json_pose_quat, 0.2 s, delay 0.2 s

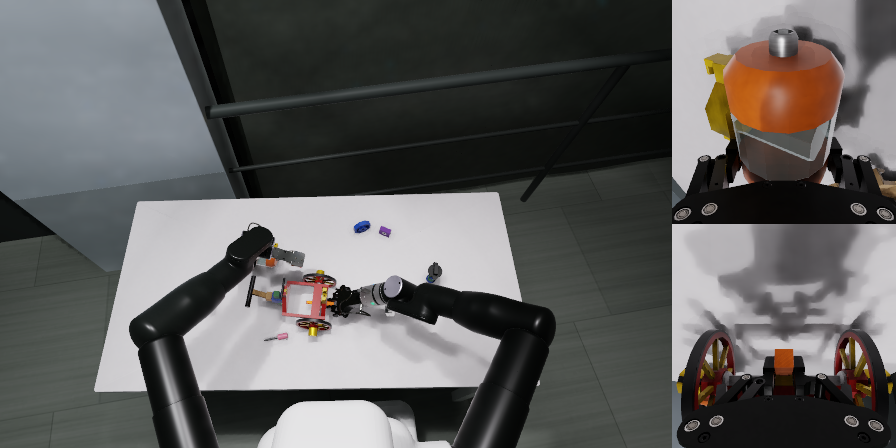R 423 -7 51, 11 70 -70, -99 16 0, 14. L 596 222 48, 31 18 -93, -93 25 -26, 61. Camera 50 -2 1277, 46 -3 -89, -6 -100 0
{"right": {"position": [0.423, -0.007, 0.051], "rotation": [0.293, -0.598, 0.703, 0.250], "gripper": 0.014}, "left": {"position": [0.596, 0.222, 0.048], "rotation": [0.180, -0.612, 0.770, -0.025], "gripper": 0.061}}

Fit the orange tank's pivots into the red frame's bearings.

{"right": {"position": [0.423, -0.008, 0.051], "gripper": 0.000}, "left": {"position": [0.611, 0.210, 0.101], "rotation": [0.203, -0.532, 0.821, -0.031], "gripper": 0.044}}
